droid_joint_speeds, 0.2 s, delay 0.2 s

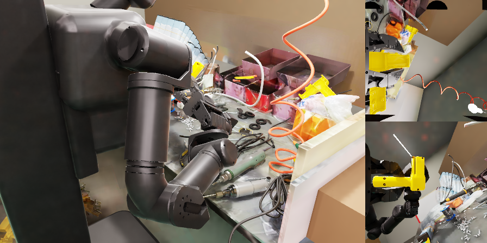R joints 22 -23 8 -123 -164 45 -33, 263 27 232, 22 95 23, -51 31 -80, 30. L joints 26 36 -3 -135 54 9 -33, 336 48 253, 47 -86 21, -85 -37 37, 46. Camera -332 -764 602, 54 70 -47, 79 -61 0

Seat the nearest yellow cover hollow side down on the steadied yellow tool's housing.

[0.00, 0.00, 0.00, 0.00, 0.00, 0.00, 0.00, 1.00, 0.00, 0.00, 0.00, 0.00, 0.00, 0.00, 0.00, 0.21]
